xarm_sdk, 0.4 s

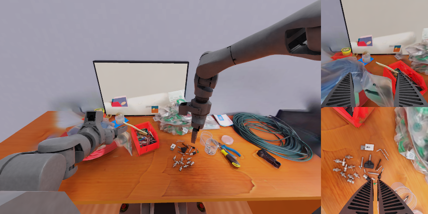R 262 -159 80, 1 0 -100, 90 -44 1, 12. L 252 247 171, 88 -1 -48, 0 -100 1, 119. Base. Camera -240 24 575, 86 -1 -50, -1 -100 1
right.set_servo_cartesian([262.4, -159.4, 79.6, 179.6, -0.1, 63.9])
right.set_gripper_position(82)
left.set_servo_cartesian([252.2, 247.0, 170.8, 178.8, -61.6, 0.8])
left.set_gripper_position(843)
base.move(0.0, 0.0, 0.0)

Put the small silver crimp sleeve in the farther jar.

right.set_servo_cartesian([250.1, -142.3, 66.4, 179.7, -0.3, 62.7])
right.set_gripper_position(78)
base.move(-0.2, 0.0, 0.0)
